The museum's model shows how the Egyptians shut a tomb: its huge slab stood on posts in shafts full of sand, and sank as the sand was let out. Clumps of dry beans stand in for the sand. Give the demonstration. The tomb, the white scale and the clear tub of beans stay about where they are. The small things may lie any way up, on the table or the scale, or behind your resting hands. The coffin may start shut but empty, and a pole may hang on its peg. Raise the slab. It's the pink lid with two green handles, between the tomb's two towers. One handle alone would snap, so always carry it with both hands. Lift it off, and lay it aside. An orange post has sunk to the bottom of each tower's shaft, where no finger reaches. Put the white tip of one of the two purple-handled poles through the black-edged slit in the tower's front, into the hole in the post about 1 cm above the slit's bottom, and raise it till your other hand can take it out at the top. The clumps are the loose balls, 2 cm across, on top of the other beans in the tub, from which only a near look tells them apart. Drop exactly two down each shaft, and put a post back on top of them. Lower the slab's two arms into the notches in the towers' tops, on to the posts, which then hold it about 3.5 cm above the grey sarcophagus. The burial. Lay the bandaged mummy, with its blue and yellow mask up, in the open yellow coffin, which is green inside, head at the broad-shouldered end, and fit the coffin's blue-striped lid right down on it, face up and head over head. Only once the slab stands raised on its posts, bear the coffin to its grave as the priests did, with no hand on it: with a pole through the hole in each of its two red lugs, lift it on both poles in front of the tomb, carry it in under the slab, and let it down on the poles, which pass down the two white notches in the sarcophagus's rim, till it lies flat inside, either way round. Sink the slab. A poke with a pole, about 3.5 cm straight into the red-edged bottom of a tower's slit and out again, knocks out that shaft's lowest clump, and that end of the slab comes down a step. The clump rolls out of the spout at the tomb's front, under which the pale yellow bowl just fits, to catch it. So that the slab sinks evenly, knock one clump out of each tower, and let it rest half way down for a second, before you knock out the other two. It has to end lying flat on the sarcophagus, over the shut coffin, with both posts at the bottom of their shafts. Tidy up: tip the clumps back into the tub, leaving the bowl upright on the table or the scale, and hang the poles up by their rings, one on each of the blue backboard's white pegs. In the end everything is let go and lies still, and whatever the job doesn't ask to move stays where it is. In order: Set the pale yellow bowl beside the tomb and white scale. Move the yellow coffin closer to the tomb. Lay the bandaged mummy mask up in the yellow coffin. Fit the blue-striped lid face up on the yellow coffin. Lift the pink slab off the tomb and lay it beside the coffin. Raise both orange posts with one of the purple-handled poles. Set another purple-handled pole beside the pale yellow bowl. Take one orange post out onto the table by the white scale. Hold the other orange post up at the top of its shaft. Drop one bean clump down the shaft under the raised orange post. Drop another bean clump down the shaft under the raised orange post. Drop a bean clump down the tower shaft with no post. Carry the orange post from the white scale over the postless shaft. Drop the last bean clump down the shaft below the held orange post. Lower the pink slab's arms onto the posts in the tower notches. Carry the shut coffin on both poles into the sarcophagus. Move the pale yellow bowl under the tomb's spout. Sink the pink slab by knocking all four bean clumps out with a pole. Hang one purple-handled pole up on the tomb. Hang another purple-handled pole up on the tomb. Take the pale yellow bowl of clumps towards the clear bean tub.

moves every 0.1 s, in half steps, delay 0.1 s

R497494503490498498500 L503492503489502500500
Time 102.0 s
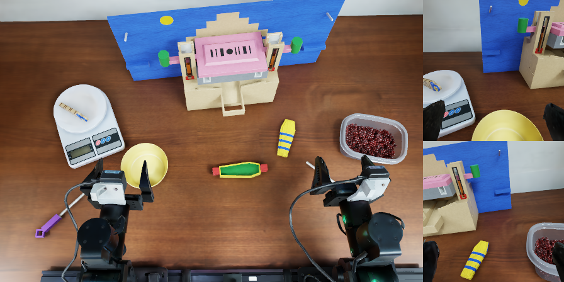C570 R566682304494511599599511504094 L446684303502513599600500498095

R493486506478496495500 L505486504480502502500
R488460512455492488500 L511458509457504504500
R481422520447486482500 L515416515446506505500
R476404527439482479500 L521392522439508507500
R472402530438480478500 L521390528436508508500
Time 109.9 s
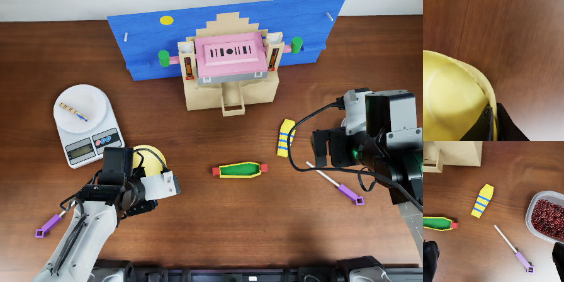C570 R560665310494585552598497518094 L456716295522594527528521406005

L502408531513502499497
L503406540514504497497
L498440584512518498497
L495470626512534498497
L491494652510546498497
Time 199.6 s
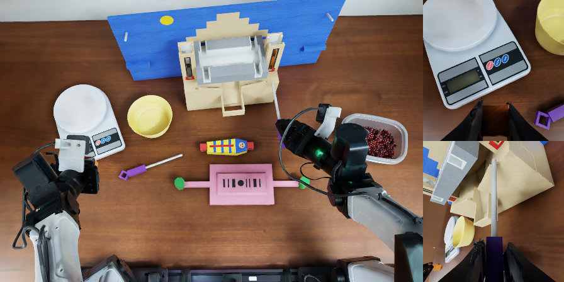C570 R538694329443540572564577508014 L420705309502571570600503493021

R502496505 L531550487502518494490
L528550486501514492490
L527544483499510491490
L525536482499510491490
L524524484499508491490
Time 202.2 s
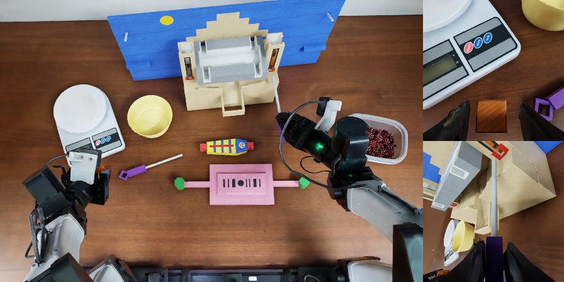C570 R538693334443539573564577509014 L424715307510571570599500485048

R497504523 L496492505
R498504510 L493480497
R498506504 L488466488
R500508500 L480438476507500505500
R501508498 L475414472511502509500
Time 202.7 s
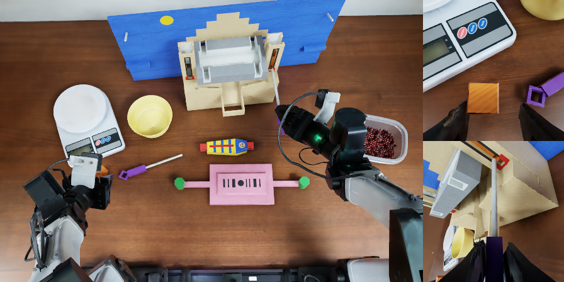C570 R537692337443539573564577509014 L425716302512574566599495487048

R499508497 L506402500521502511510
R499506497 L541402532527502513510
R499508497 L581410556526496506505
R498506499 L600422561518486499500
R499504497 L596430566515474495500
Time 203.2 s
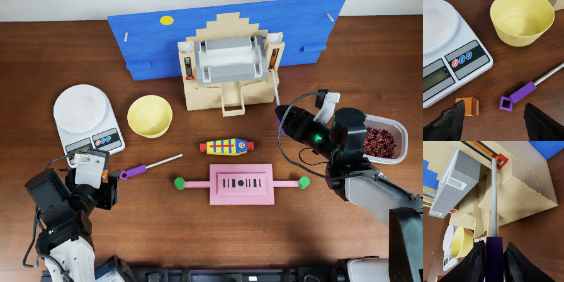C570 R537693337443539572564577509014 L439699305515565574597503478057

R498502499 L586430569515464495500
L579418576521458496500
L576412582523456497500
L574414581523454497500
L576410582528456496500
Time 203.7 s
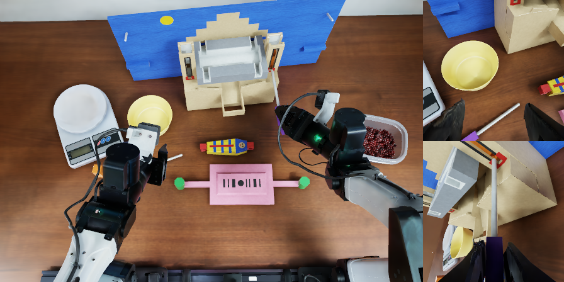C570 R537693337443539572564577508014 L466689318512561579598503482057

L579404581529458497500
L583400582530462495500
L589400583532464496500
L592400580532468496500
L596402577530470495500
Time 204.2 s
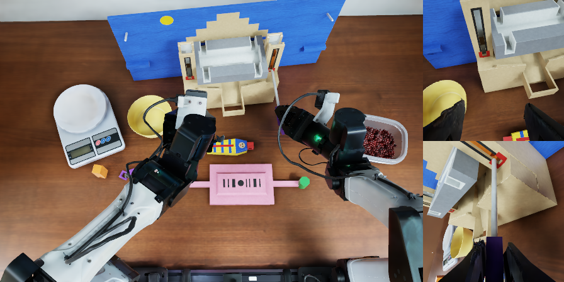C570 R537693337443539572564577508014 L487677332503551586600505494057

L598400576531472493500
L600404572530474495500
L600410568528474496500
L581422556522476498500
L563432546520478498500
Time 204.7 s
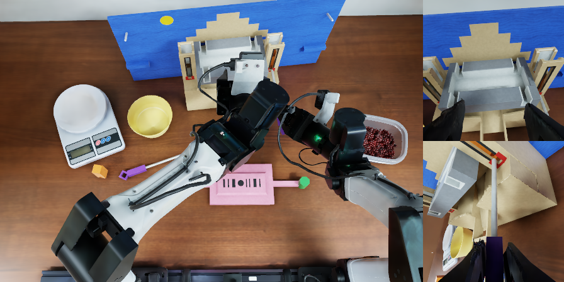C570 R537693337443539572564577508014 L512663347495538592600503504057

L528450527516482498500
L507464514512486498500
L494476504509488499500
L497478503507492499500
L499480502507492499500
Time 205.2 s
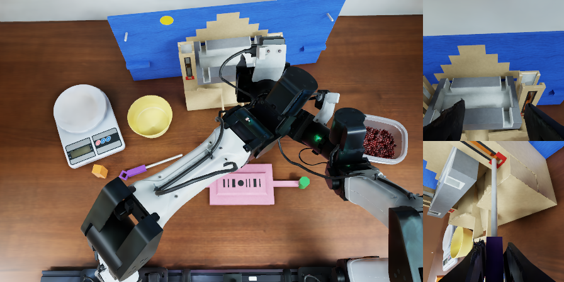C570 R537693337443539572564577508014 L518658352490533594600503509057

L499480502507494499500
L500484500505494498500
L500490500
L502492501
hold
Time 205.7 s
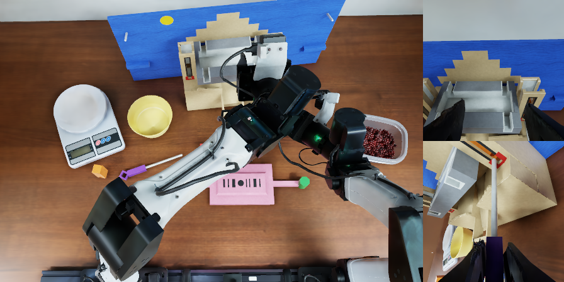C570 R537693337443539572564577508014 L518656352488531594599502512057

hold
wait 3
R501500503
R500500506
R500500511
R498496516
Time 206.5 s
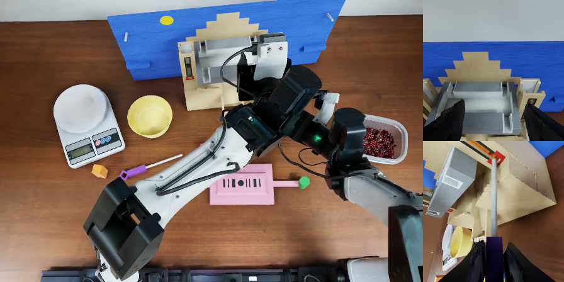C570 R537694337443540572564577508014 L518656352487530594599502513057

R498490516
R499488513
R499490508
R500490506
R500490506
R500490506
R500492506
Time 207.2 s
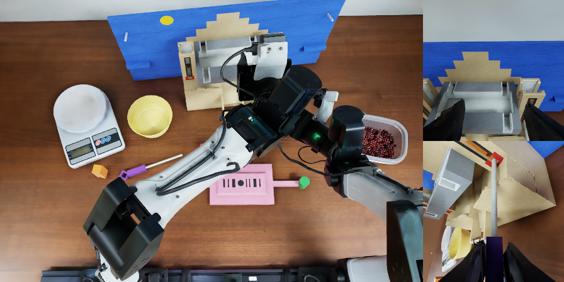C570 R537694339443540572564577508014 L518656352487530594599502513057

R500494504
R499496502
R499496502
hold
hold
hold
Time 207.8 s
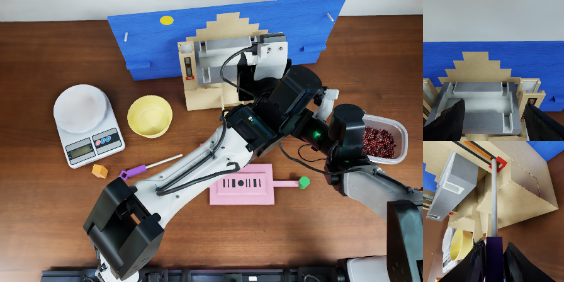C570 R537693339443539572564577509014 L518656352487530594599502513057

hold
R499500502
R500502506
R500500511
R498502514
R498502516
R498502516
R499502517
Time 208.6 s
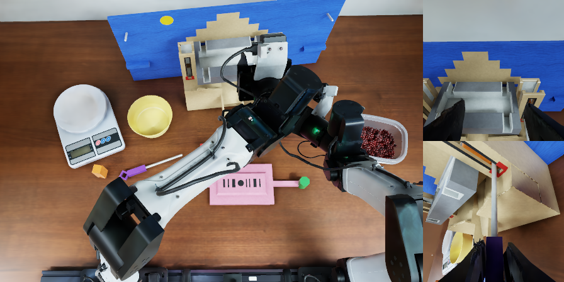C570 R537693342443539572564577509014 L518656352488531594599502512057

R498502514
R499504513
R499504508
R500504506
R501504503
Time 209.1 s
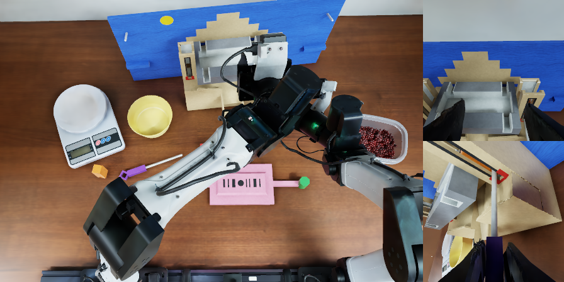C570 R537693345443539572564577509014 L518656352488531594599502512057

hold
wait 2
R499496502500500500490 L536506517
R499490502 L574512535
R498476504504500500490 L582516547
R498462506508500501490 L566520549
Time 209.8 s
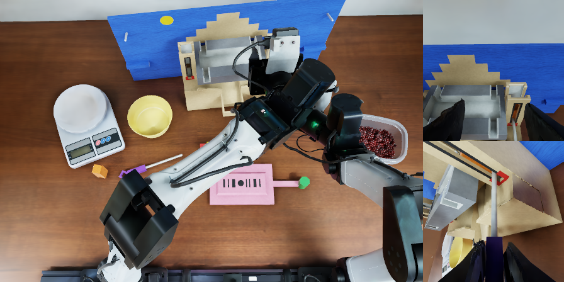C570 R537693345443539572564577509014 L528658357489532594599502510057

R496448505510500502490 L527504544
R497434503513500501490 L502492538505496498500
R496428498514500502490 L490488524
R497426497514500502490 L489492517
R497430497514500502490 L487496516
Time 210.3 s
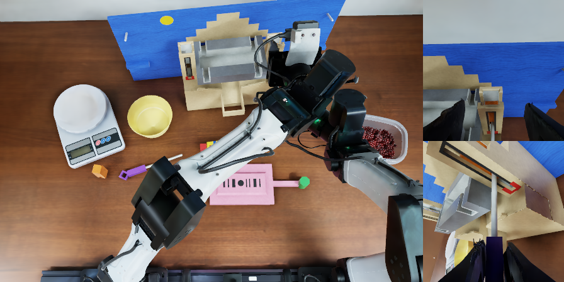C570 R537686346443536574563576511014 L534658361490531595599501510057

R497434497513500501490 L485498515
R497446497510500502490 L485498515
R497454497510500502490 L486498514
R497464497508500501490 L489500511
R497468497508500501490 L493500506
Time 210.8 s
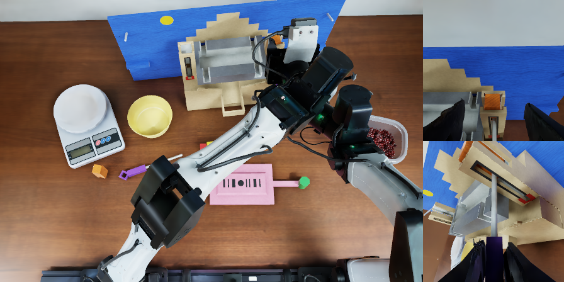C570 R537680346443534575563576514014 L533658362489530595599501511057

R497470497506500500490
R497470497506500500490
R497470497506500500490
R497472497508500501490
R497476497506500502490
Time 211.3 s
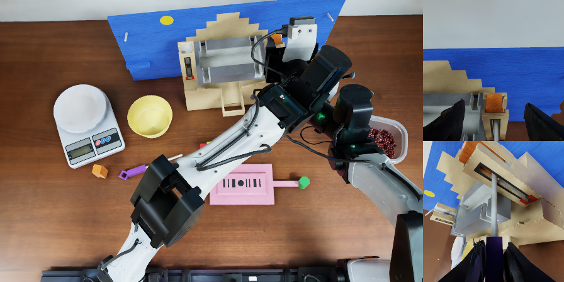C570 R536678346443532576563576515014 L532658363489530595599502511057

R497488497
R498494499
hold
hold
hold
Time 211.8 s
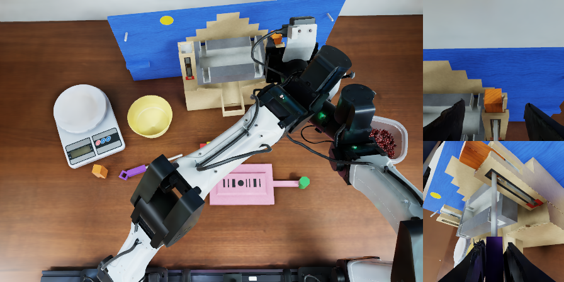C570 R536676346443531576563576516014 L532658363489530595599502511057

L500508506
L499512513
L498526525
L499536534
L498536536
L499528532
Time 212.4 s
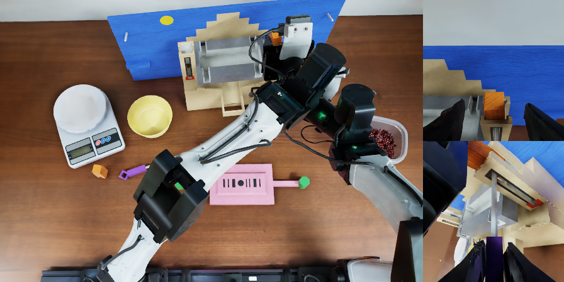C570 R536676346443531576563576516014 L531664368487530594599502513057

L502516527
L505506524
L506502518
L505500513
L506498507
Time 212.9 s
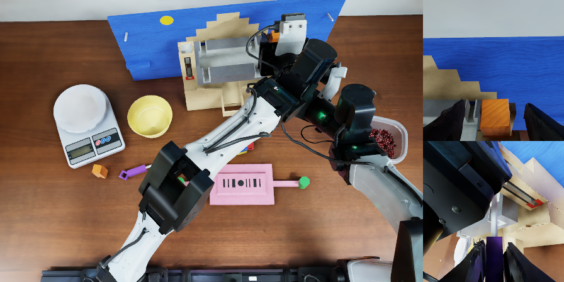C570 R536676346443531576563576516014 L530667373487531594599502513057

L505494504
L506494502
L504492502
L504492502
L504494502
L504494502
hold
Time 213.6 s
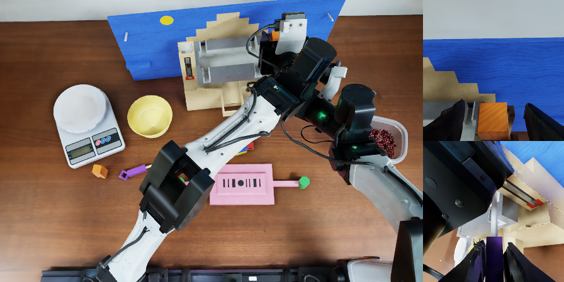C570 R536676346443531576563576516014 L531667373488530595599502512057

hold
hold
L500502500498500499460
L500502500498500499460
L498502499500500500463
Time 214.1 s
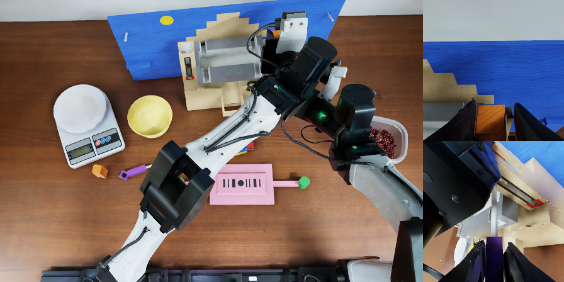C570 R536676346443531576563576516014 L531666374489530595599501511022

L498504499500500500478
L498504499498500499479
L498504499498500499479
R502502486 L498500499
R503504471 L498496499
R507506442498500499490 L498496499
R510508415496500498490 L498496499
